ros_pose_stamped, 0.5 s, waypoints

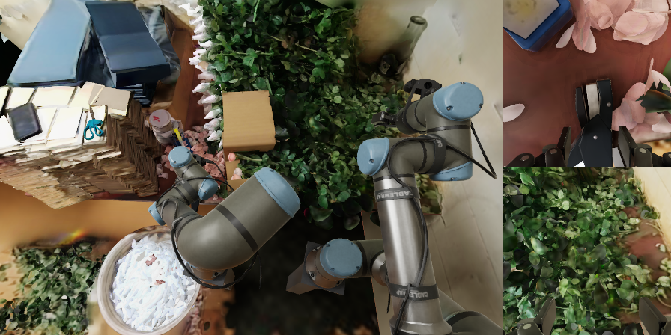R 360 -349 437, 48 -7 -87, -19 -98 -2, 87. L 272 318 37, 4 0 -100, -16 -99 -1, 54. Camera -169 49 1098, 48 3 -88, 7 -100 0
right_pose: {position: {x: 0.3597, y: -0.3490, z: 0.4369}, orientation: {x: 0.963, y: -0.093, z: 0.252, w: 0.014}}
right_gripper: {position: 0.0874}
left_pose: {position: {x: 0.2721, y: 0.3180, z: 0.0370}, orientation: {x: -0.997, y: 0.079, z: -0.018, w: 0.001}}
left_gripper: {position: 0.0543}

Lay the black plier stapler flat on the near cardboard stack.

right_gripper: {position: 0.0875}
left_pose: {position: {x: 0.2717, y: 0.3173, z: 0.0208}, orientation: {x: -0.997, y: 0.078, z: -0.018, w: -0.001}}
left_gripper: {position: 0.0180}
